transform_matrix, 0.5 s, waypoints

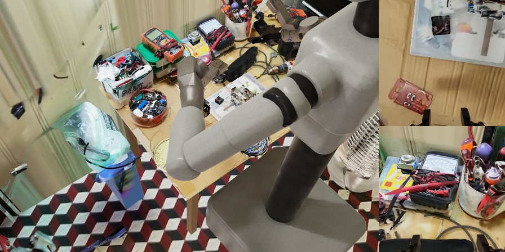R 468 -232 159, 80 12 -58, 15 -99 1, 70. L 366 140 85, 3 -21 -98, -99 -17 0, 38. Camera -252 703 1239, 43 -35 -83, -63 -77 1
right matrix: 0.576 0.152 0.803 0.468 0.095 -0.988 0.118 -0.232 0.812 0.009 -0.584 0.159; gripper: 0.070
left matrix: 0.168 -0.985 0.034 0.366 -0.963 -0.171 -0.210 0.140 0.213 0.002 -0.977 0.085; gripper: 0.038

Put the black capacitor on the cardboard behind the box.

left matrix: 0.102 -0.994 0.041 0.396 -0.955 -0.109 -0.275 0.034 0.278 -0.011 -0.961 0.085; gripper: 0.039
